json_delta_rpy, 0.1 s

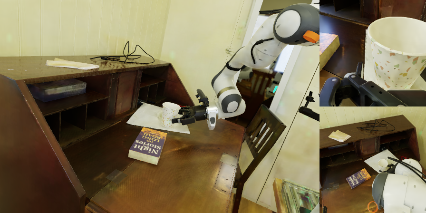R 595 -286 40, 85 39 -34, 42 -91 1, 87. Camera 349 596 410, 31 -89 -34, -90 -39 19

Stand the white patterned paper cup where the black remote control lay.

{"arm": {"position": {"x": -0.1, "y": -0.6, "z": -0.3}, "grip": 0.95}}
